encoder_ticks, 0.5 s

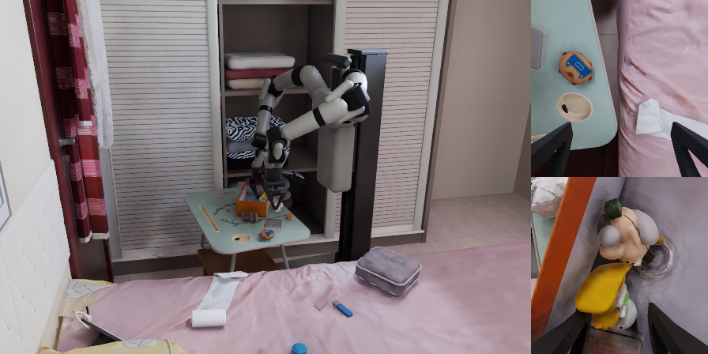R joints -55 66 -97 -110 18 21 -27, 245 -185 30, -7 32 -94, 99 -9 -10, 44. L joints -80 59 -89 -96 -56 -55 -32, 356 238 183, 1 0 -100, 14 99 0, 79. Camera 927 1695 851, -33 -88 -34, -94 35 0
1422,2794,940,795,2258,2283,1742,44,1139,2717,1033,960,1409,1422,1687,79

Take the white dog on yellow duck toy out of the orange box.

1425,2793,942,798,2255,2276,1743,0,1139,2717,1033,960,1409,1422,1687,80
